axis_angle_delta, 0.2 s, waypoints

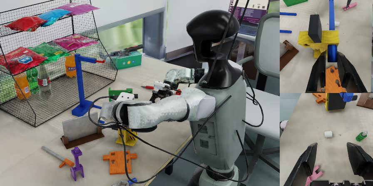R 249 -81 48, -1 83 -56, 100 0 -2, 56. L 244 117 104, 13 -68 -72, -98 -20 1, 17. Camera -261 819 710, 48 -73 -49, -84 -55 0

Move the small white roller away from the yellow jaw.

right position: 0.1 0.9 -0.3; rotation: -0.03 -0.22 0.98 3.6; gripper: 5.6
left position: 0.0 0.0 0.0; rotation: 0.02 0.63 -0.78 0.2; gripper: 0.0
